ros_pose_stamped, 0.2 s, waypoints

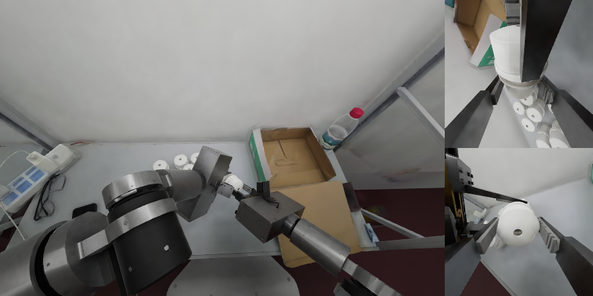R 410 21 158, 68 59 -44, 29 -76 -58, 47. L 435 49 144, 36 -43 -83, -73 42 -54, 40. Camera 260 78 584, 54 -5 -84, -4 -100 4
right_pose: {position: {x: 0.4102, y: 0.0206, z: 0.1584}, orientation: {x: -0.849, y: -0.009, z: -0.402, w: 0.344}}
right_gripper: {position: 0.0467}
left_pose: {position: {x: 0.4351, y: 0.0485, z: 0.1435}, orientation: {x: -0.452, y: 0.842, z: -0.288, w: 0.061}}
left_gripper: {position: 0.0397}

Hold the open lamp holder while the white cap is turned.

right_pose: {position: {x: 0.4111, y: 0.0201, z: 0.1581}, orientation: {x: -0.815, y: 0.233, z: -0.289, w: 0.445}}
right_gripper: {position: 0.0346}
left_pose: {position: {x: 0.4326, y: 0.0446, z: 0.1442}, orientation: {x: -0.451, y: 0.840, z: -0.297, w: 0.050}}
left_gripper: {position: 0.0254}
